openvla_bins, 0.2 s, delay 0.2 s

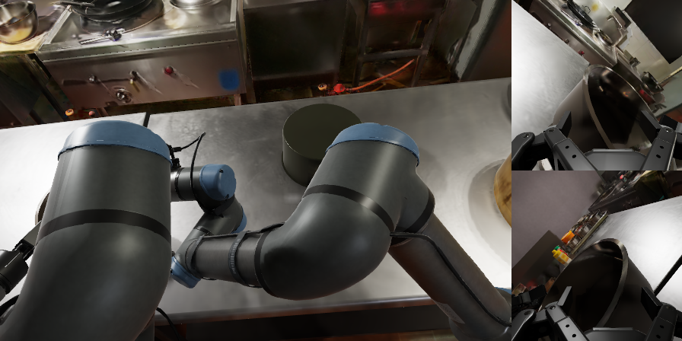R -345 47 806, -90 8 43, 41 -15 90, 88. L -478 123 759, 18 -55 82, 68 -53 -51, 88. Camera 827, -10 -62 -78

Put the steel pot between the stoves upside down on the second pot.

128 125 126 128 128 129 255 128 126 126 128 128 128 255
